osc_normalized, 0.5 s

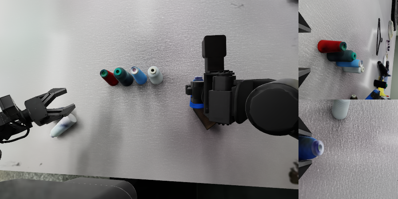R 274 -249 129, 30 15 -94, 5 -99 -14, 39. L 248 190 123, 50 -73 -47, -82 -57 1, 59. Camera 150 -199 698, 16 17 -97, 1 -98 -17

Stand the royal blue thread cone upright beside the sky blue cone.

[-0.070, 0.273, -0.010, 0.082, -0.330, 0.110, 1.00, -0.235, 0.241, -0.031, 0.076, 0.050, 0.025, -0.13]
